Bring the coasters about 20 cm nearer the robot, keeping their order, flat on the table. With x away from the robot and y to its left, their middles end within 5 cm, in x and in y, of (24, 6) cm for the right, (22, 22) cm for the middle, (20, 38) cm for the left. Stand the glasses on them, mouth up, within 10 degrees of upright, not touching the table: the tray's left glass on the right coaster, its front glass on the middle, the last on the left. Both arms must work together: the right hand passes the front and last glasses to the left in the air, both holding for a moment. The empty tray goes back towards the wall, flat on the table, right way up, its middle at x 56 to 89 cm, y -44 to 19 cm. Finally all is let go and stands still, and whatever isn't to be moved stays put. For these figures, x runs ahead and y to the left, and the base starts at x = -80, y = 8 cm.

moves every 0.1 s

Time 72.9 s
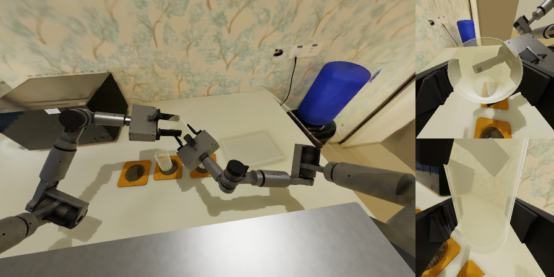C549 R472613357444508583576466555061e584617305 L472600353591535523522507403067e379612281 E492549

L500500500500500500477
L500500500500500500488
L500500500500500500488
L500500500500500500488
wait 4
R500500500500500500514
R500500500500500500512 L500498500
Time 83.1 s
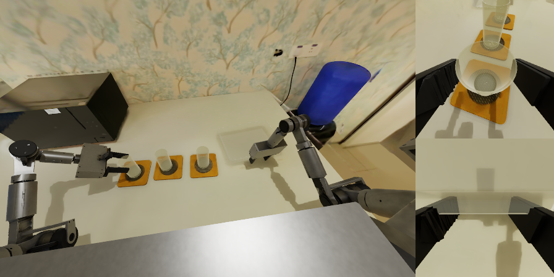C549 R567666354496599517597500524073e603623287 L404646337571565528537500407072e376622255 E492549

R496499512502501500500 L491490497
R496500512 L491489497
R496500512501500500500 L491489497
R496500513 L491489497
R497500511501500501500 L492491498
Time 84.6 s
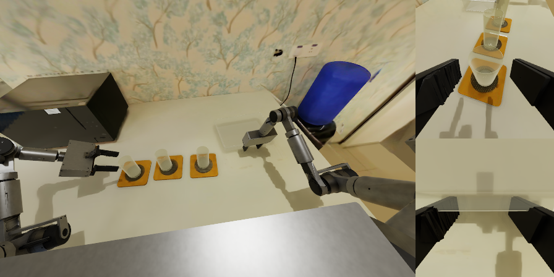C549 R562666374495597523598500522073e597620299 L397638335571565528538500407072e371621256 E492549

R496500514502500500500 L499498499
R496499514 L499498499
R496499513501501501500 L498498500
R496499513 L498498500
R497500512501500500500 L498499499
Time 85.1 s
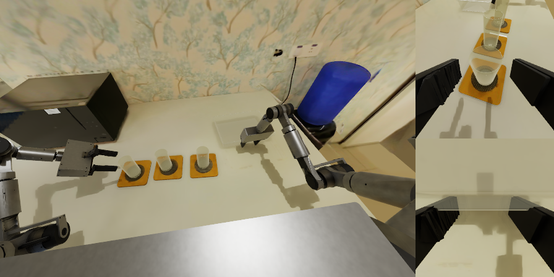C549 R560666382494596526598500521073e595618303 L397637334571565528538500407072e370620256 E492549

R496500513502500500500 L499499499
R496500514 L499498500
R497500513501501500500 L498498500
R496499514 L498498499
R496499514502500501500 L499498499
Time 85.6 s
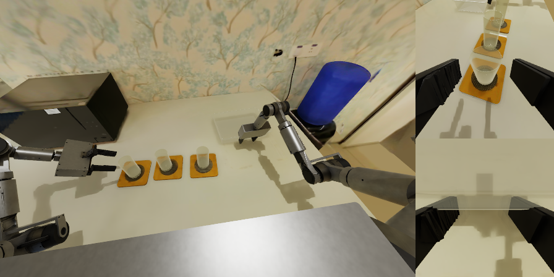C549 R558666389494596529598500520073e593615307 L396636334571565528538500407072e370620257 E492549

R496499513 L499498500
R497500512 L498498500
R496499514501501500500 L498498499
R496499514 L499498499
R496499514502500500500 L499498499
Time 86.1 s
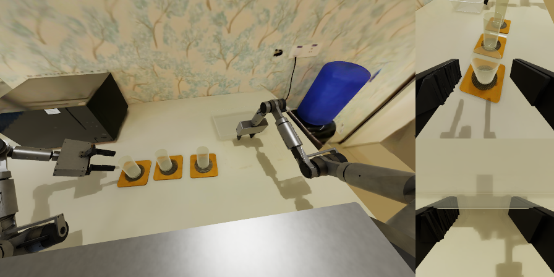C549 R556666396494595531598500519073e591613311 L395635334571565528538500407072e369620257 E492549

R496499514 L498498499
R497500514501501501500 L498498500
R497499513501501501500
R497499513502500500500 L499499500
R496499514 L498498499
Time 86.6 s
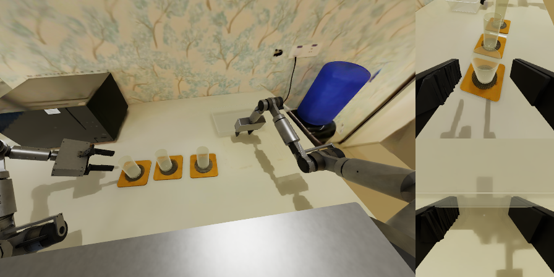C549 R555666403493594533598500519073e589610315 L395634333571565528538500407072e369620257 E492549

R497500514 L498498499
R496499514501501501500 L499498500
R496499514502501501500 L499498499
R497499514 L498498499
R497499513501500500500 L498498500
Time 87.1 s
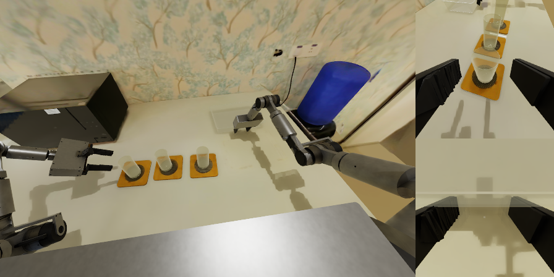C549 R553667410493593535598500518073e588607319 L394633333571565528538500407072e368619257 E492549

R499495502 L498498500
R501493491 L498497499
R502493489 L498497499
R502494490 L498498499
R502495492 L498498499
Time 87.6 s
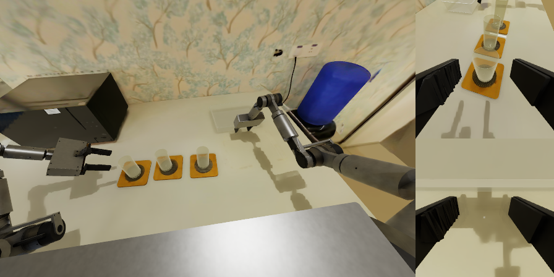C549 R554663407493593536598500518073e588608317 L393632333571565528538500407072e367619257 E492549

R501494494 L499498500
R501493496 L499498500
R500492497
R500493497
R500494497 L499499500
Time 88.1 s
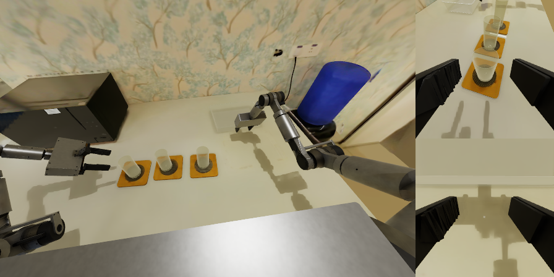C549 R554659405493593536598500518073e589609316 L392632333571565528538500407072e367619257 E492549

R501495497 Le495498497
R501496498 L499499500
R500496498
R500495498
R500496498 L500499500
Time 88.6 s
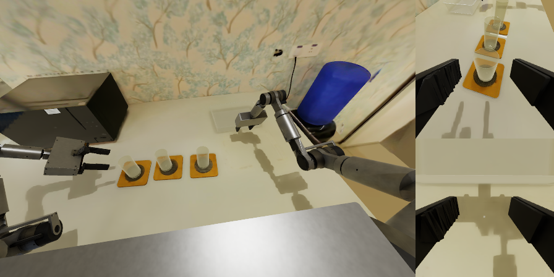C549 R555657404493593536598500518073e589609316 L392631333571565529538500407072e365618257 E492549

R500497499
R500496499 L499499500
R500496498
R500496498
R501496499 L500500499
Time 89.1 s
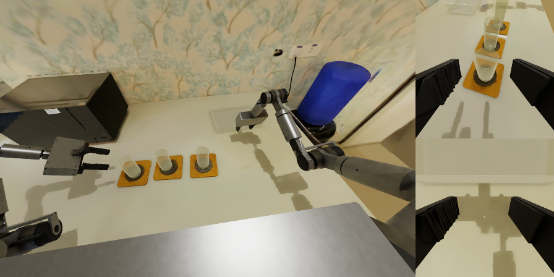C549 R555655403493593536598500518073e589609316 L392631333571565529538500407072e365618257 E492549

R501497498 L500499499
R500497498
R500496499 L499499500
R500497499
hold
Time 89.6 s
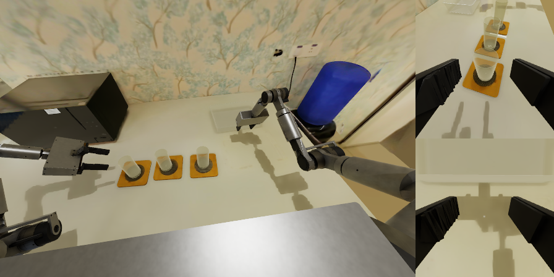C549 R555654402493593536598500518073e590609316 L392630332571565529538500407072e365618257 E492549

hold
hold
hold
hold
hold
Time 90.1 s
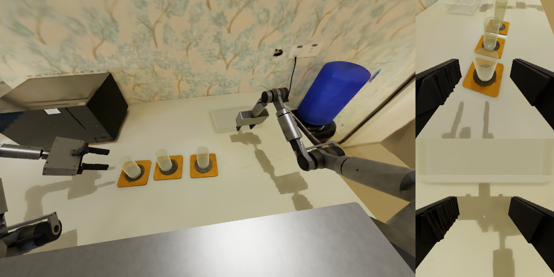C549 R555654402493593536598500518073e590609316 L392630332571565529538500407072e365618257 E492549

hold
hold
hold
hold
hold
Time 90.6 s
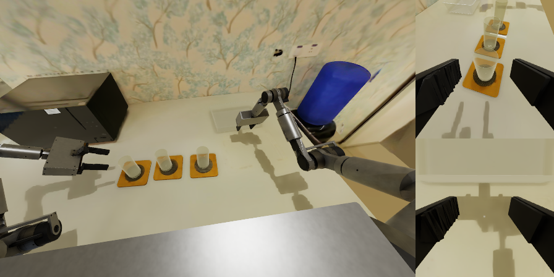C549 R555654402493593536598500518073e590609316 L392630332571565529538500407072e365618257 E492549

hold
hold
hold
hold
hold
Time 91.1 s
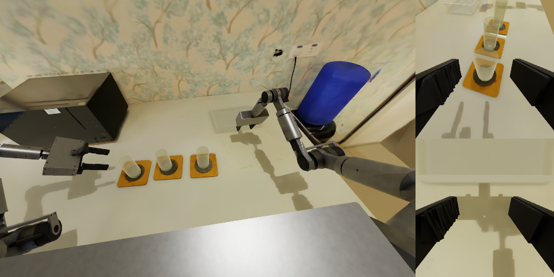C549 R555654402493593536598500518073e590609316 L392630332571565529538500407072e365618257 E492549

done
